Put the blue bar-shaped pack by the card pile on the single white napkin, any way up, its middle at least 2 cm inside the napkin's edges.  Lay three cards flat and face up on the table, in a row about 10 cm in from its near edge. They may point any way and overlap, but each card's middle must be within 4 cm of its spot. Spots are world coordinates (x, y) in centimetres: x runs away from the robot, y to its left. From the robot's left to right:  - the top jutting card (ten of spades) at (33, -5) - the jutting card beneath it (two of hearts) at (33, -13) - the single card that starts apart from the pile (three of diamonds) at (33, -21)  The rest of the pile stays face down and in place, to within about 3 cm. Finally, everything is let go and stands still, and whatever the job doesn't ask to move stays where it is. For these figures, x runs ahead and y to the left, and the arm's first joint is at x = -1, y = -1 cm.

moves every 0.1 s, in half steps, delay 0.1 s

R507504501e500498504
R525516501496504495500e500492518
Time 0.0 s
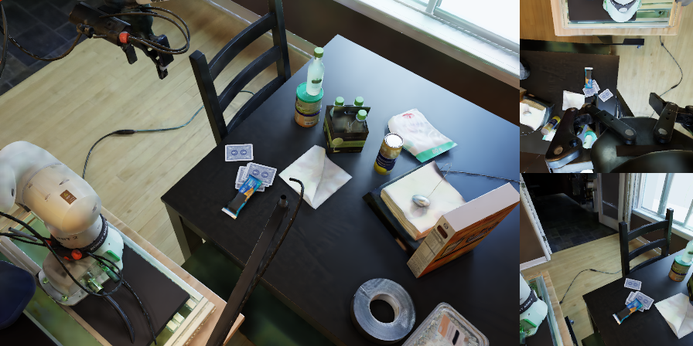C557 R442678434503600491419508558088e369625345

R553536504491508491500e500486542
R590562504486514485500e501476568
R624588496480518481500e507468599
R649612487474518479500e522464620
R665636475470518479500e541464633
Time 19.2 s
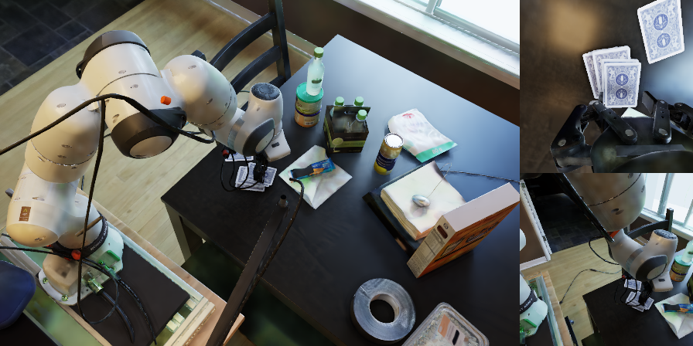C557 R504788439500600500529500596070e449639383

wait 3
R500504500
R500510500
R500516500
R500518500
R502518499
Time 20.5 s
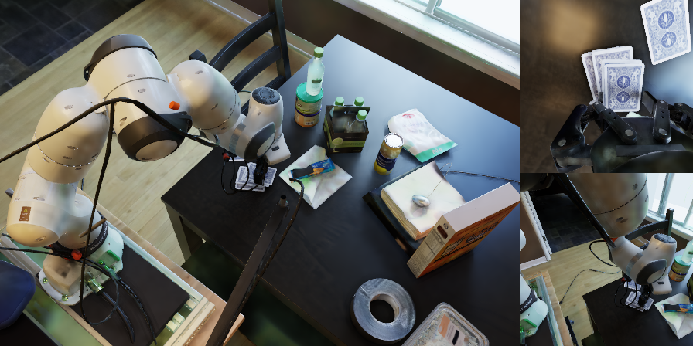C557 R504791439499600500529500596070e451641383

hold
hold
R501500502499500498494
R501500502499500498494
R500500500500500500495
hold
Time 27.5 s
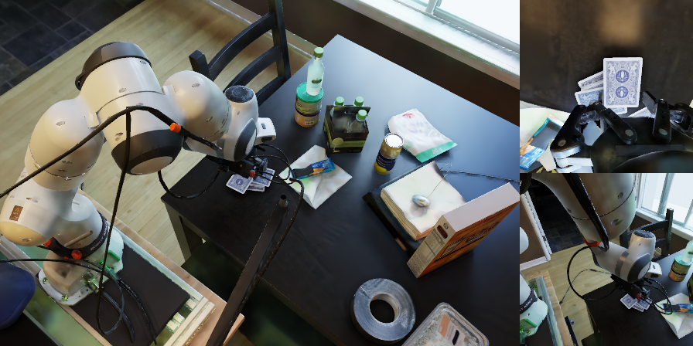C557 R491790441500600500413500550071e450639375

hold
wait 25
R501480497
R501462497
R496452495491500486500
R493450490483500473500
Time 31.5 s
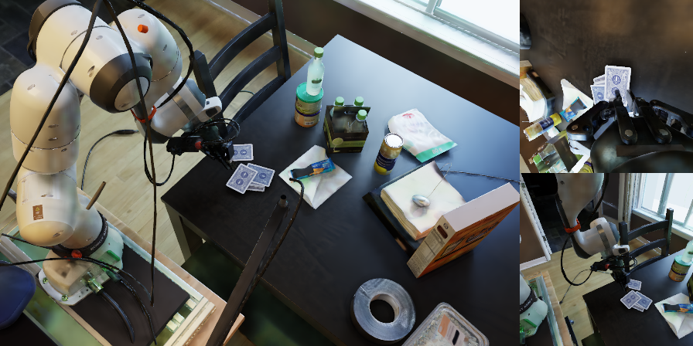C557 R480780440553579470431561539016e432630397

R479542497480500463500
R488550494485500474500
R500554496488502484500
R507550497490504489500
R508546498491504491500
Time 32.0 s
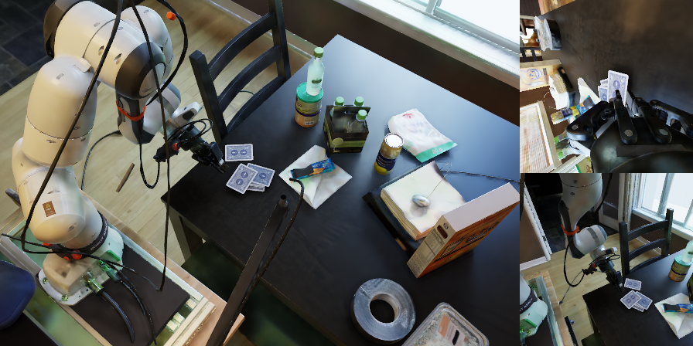C557 R476783438570560462448580530016e435637409

R505546502494502496500
R502546504
R502544504
R502536504
R502530504
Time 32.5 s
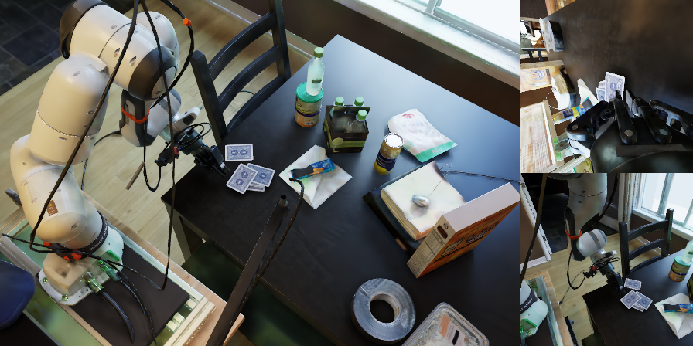C557 R477787438572558461450582529016e438642412

R501524502
R501522502
R501522502
R501520502
R498516501
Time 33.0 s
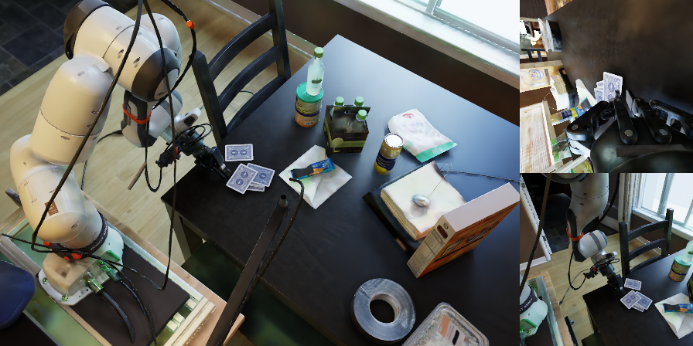C557 R477788438571558460450582529016e439643413

R500510500
hold
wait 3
R505504497
R511506495
R514508493
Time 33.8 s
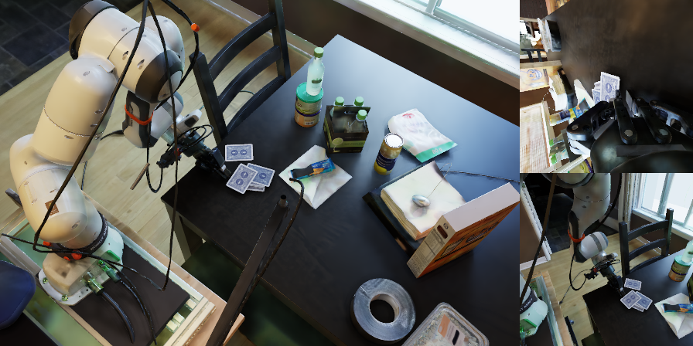C557 R478790438571557460450582528016e440645414

R515508490
R515508490
R515506489
R511506490
R507506492
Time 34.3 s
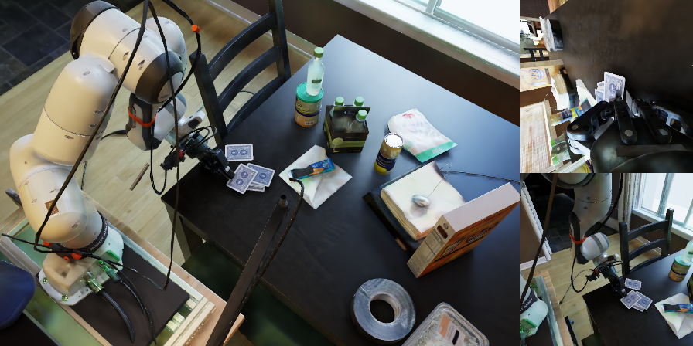C557 R481790437572556460451583527016e441645414

R504506494
R502506495
R500506496
R497506495
R497506495
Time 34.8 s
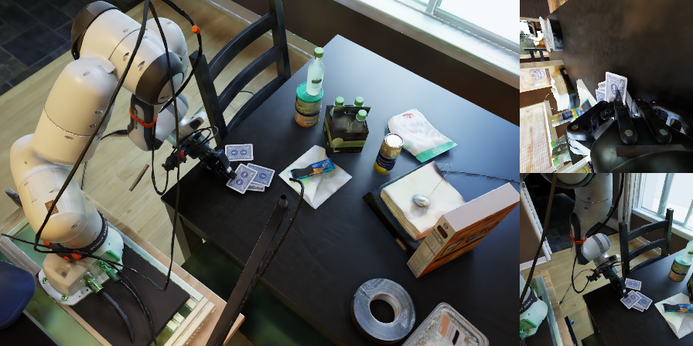C557 R482790437572556459451583528016e441645413

R496506495
R496506495
R496506495
R494506496
R494506496
R494506496
R494506496
R494504496
R494502496
R494502496500500504484
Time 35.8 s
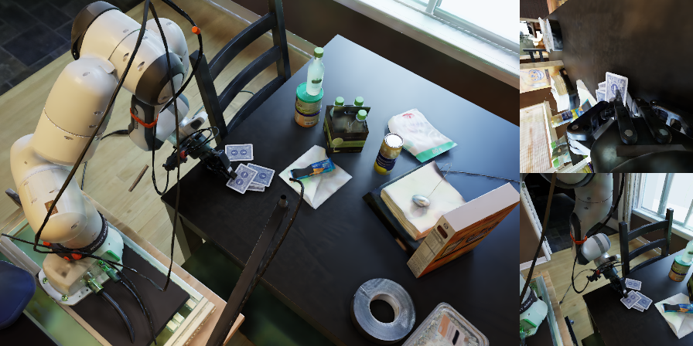C557 R482790437572557459451582529016e441645413

R494502496500500504484
R494500496499500503487
R496496497498500501495
R496498495498500501495
R496498495498500501495
R496498495
R496498495
R496498495
R496498495
R496488495
R496480495
R486438489
R478396482
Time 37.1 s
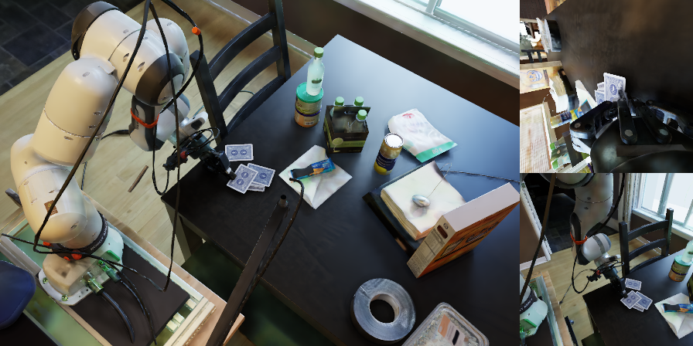C557 R482790437571558460450582530005e439642411

R455366462
R437350442
R445378444
R463410451496496495500
R481442465496498495497
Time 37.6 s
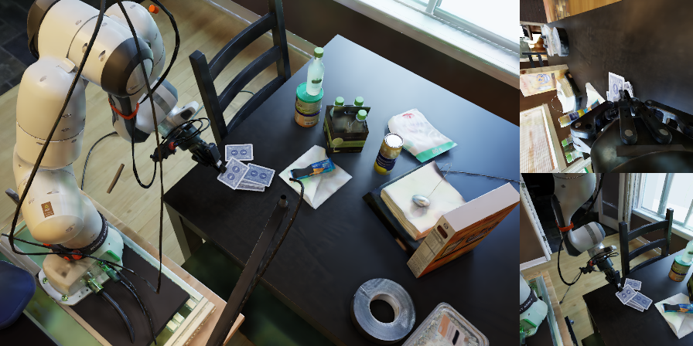C557 R475775433570560460449580531003e429631404

R491466476
R494476483
R494480487
R496482491
R497484495
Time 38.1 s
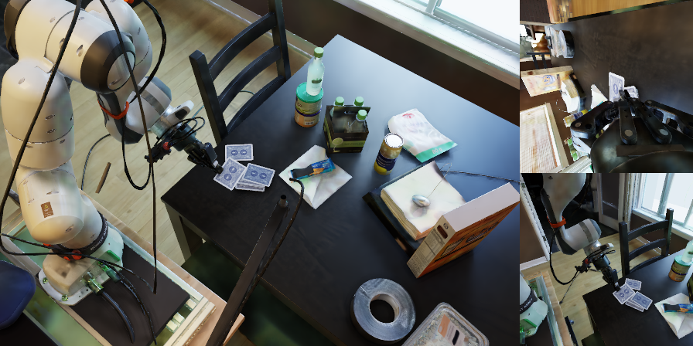C557 R474771430570559460449581530003e423627401

R498488496
R499494498
hold
hold
hold
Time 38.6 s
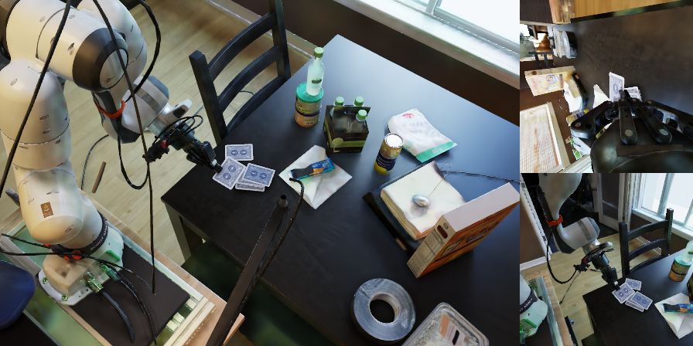C557 R474769429571558459450582529003e421626400

hold
hold
hold
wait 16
R502498499467472518498
R502500499434444538498
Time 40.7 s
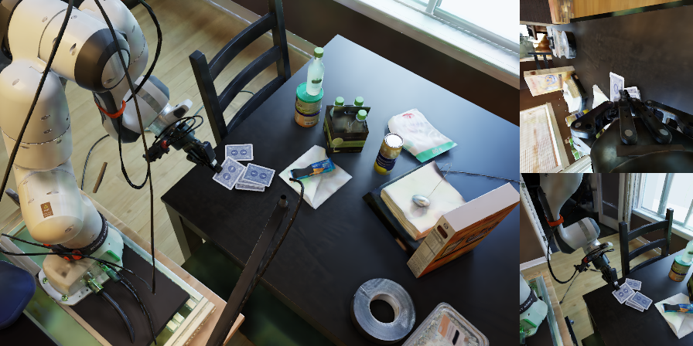C557 R473769429570558459449581527003e422626401

R502498499406422554498
R503498501394412561498
R501500502387406565498
R498500505384402568498
R499500507383400571498
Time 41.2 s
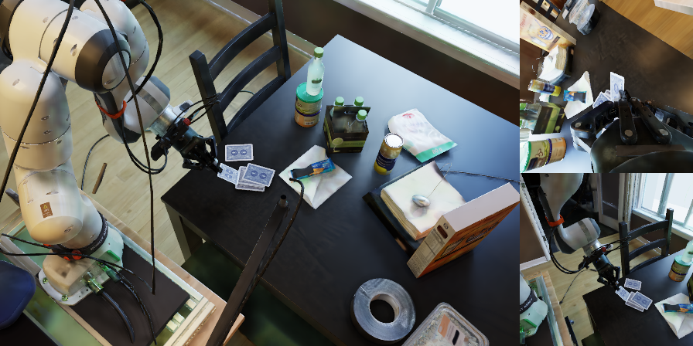C557 R474769429570557457429550451003e422626400

R497500508381400572498
R499500507380398573498
R497502508378396574498
R497502508377396576498
R496502506375394577498
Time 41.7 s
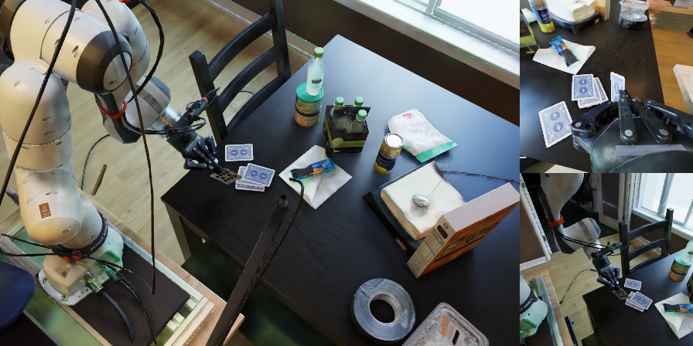C557 R474769429570557457465475410003e423626400

R496502506373394578498
R494502507371392579498
R465504515395416568498
R435506522418440555498
R415506525439466540498
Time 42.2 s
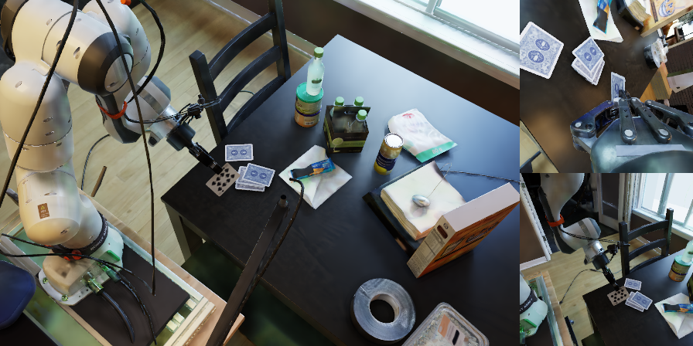C557 R472770430570557457524425439002e423627400

R410522530458482529498
R410540530468490522498
R420550527475494518498
R440554522483496515498
R457552521489498510498
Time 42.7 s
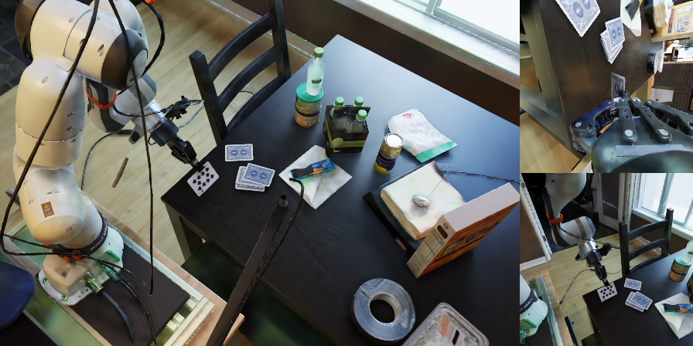C557 R457776434566557451543418463002e428632407

R467546520494500505498
R473542522
R480530518
R480526518
R482522518
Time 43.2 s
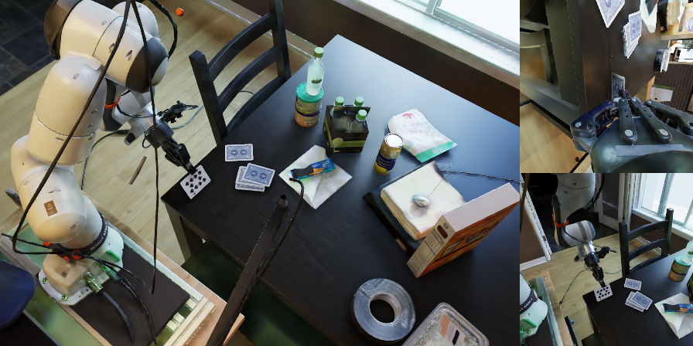C557 R452782436564558449546418465002e434639413

R487516515
R493516512501498497514
R496516511501498497515
R497518508503498496513
R499520507
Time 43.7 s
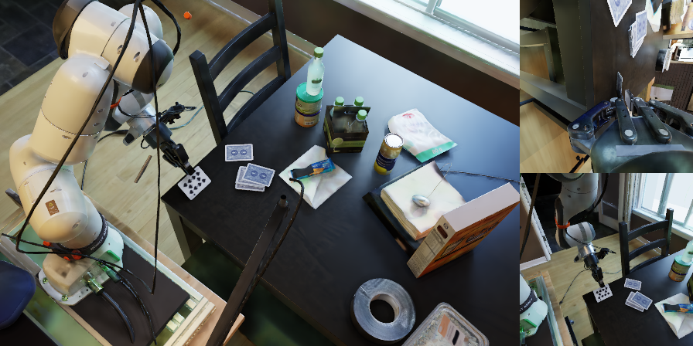C557 R451785437563558448546418466016e436642416

R499520507
R499522507
R498520510
R498514510
R498508510
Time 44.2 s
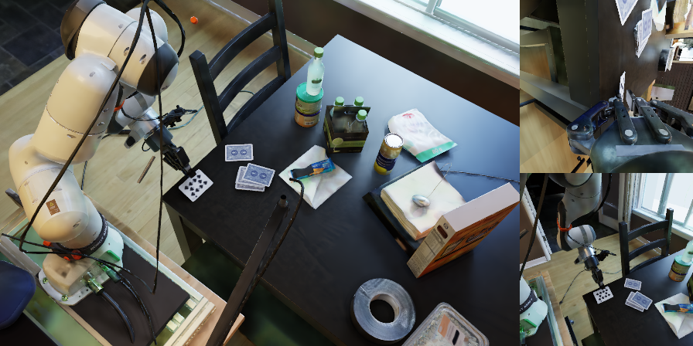C557 R451788437563558448546418465016e437645417

R500502509
R500500509
R499500507
R500498504
hold
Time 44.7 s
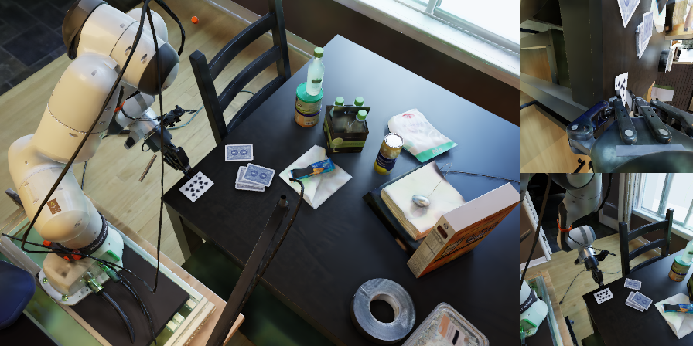C557 R450789438565557449545418465016e437646419

hold
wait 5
R485496511
R473492522
R474462524506508495500
R479432521515516489500
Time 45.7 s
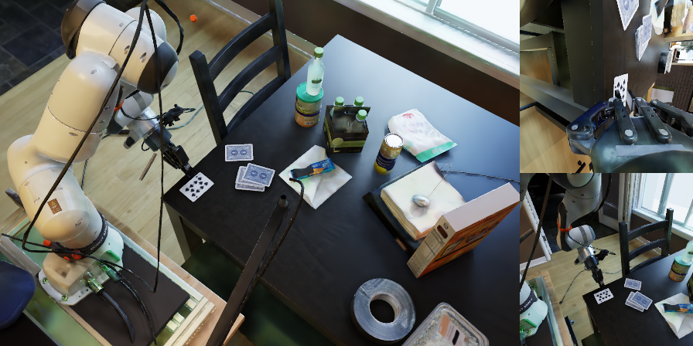C557 R449788440565557450545418464016e436645419

R485436511544542466500
R493448503570564447500
R497468495584578435500
R492484488567562450500
R488492488573564448500
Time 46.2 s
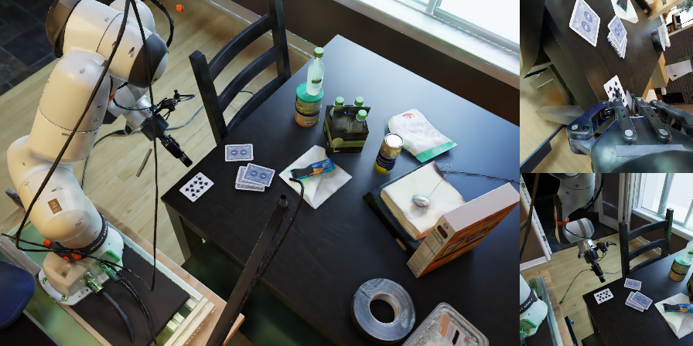C557 R449781443565556450509428431016e432641418

R488496488583572441500
R488494488592580432500
R490492489571562449500
R489492492575566444500
R491492491584574440500
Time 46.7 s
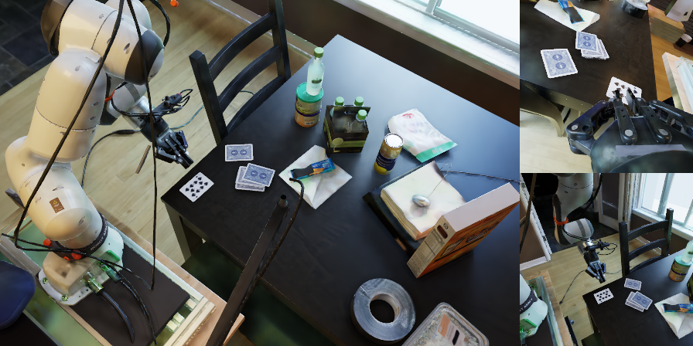C557 R449781443565556450453479415016e430640419

R491492491593582431500
R491492491573564448500
R489492492576566446500
R489492492584574440500
R491492491593582431500
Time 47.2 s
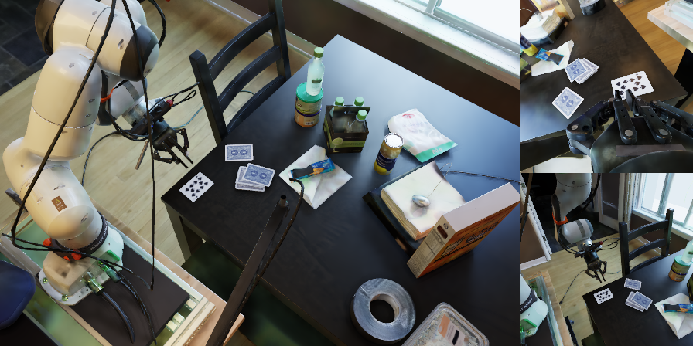C557 R449781443565557450425541448016e427639419

R491492491573564448500
R489492492575566444500
R489492492584574440500
R491492491595584430500
R492492493599586429500
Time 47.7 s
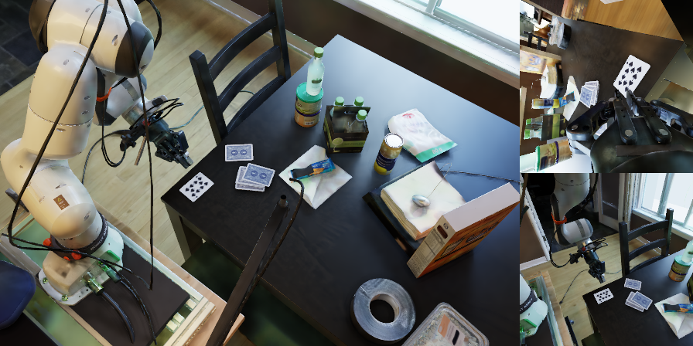C557 R449780442566557450441580514016e425638420

R492492493574566447500
R509484491558550472500
R527478492550536494500
R548476488549532505500
R562474482550532512500
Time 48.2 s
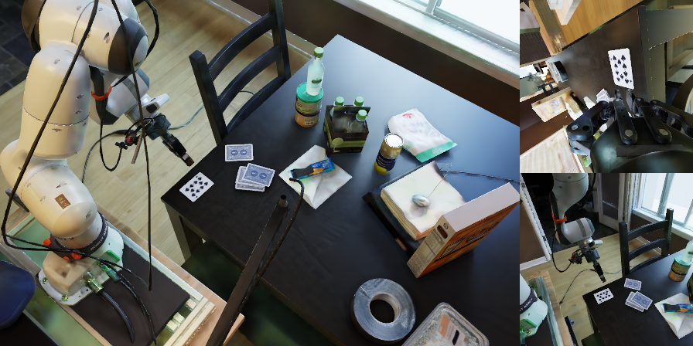C557 R451780443563562453470575558016e423636418

R567478477549532514540
R567482477547532515540
R563488479545532516540
R559492481544532514540
R557496484544532517533
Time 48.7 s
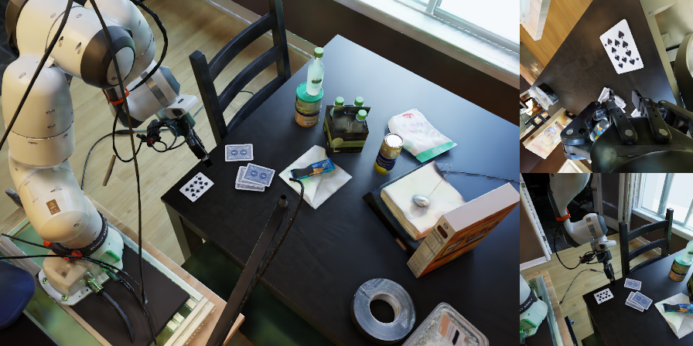C557 R467778442547581464481550585046e423628403

R556498487542534518524
R554500488541536520515
R555502489539536521506
R557504495538536524500
R562504499536534525500
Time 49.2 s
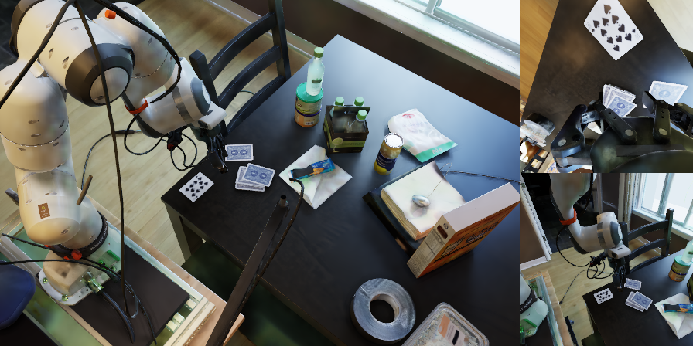C557 R478779440530592477498525597070e427626394

R563508503534534526500
R564516505533536527500
R563524507532536529500
R558530510529532528500
R544528514525524524500
